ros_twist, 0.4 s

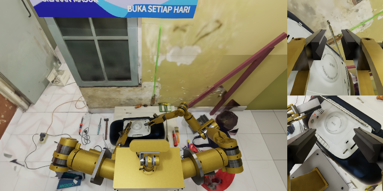R 392 -23 520, 16 59 -79, 72 -62 -31, 64. L 414 147 439, 93 -31 -19, -2 -57 82, 26. Camera -183 32 1787, 56 -1 -83, -1 -100 1

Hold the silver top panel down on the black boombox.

right_twist: {linear: {x: 0.000, y: 0.000, z: 0.000}, angular: {x: 0.00, y: 0.00, z: 0.00}}
right_gripper: {position: 0.000}
left_twist: {linear: {x: 0.031, y: -0.013, z: -0.018}, angular: {x: 0.00, y: 0.00, z: 0.00}}
left_gripper: {position: 0.027}
